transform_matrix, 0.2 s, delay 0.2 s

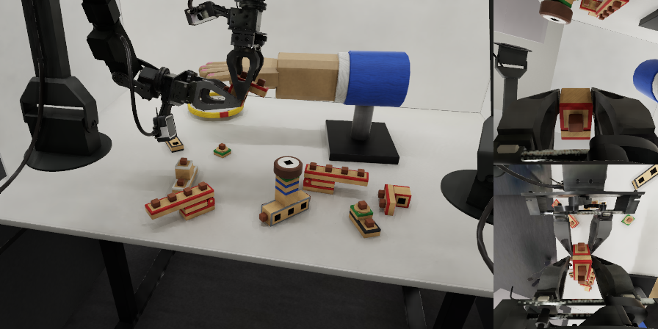R 211 70 230, -25 7 -97, 97 5 -24, 41. L 206 90 206, 0 -98 -21, 97 5 -25, 31. Camera -451 -73 476, 84 17 -52, 20 -98 0
right matrix: -0.031 0.969 -0.247 0.211 0.996 0.051 0.074 0.070 0.084 -0.243 -0.966 0.230; gripper: 0.041
left matrix: -0.251 0.968 -0.003 0.206 0.204 0.050 -0.978 0.090 -0.946 -0.246 -0.210 0.206; gripper: 0.031

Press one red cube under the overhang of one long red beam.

right matrix: -0.034 0.967 -0.252 0.212 0.996 0.052 0.066 0.069 0.077 -0.249 -0.966 0.226; gripper: 0.038
left gripper: 0.000
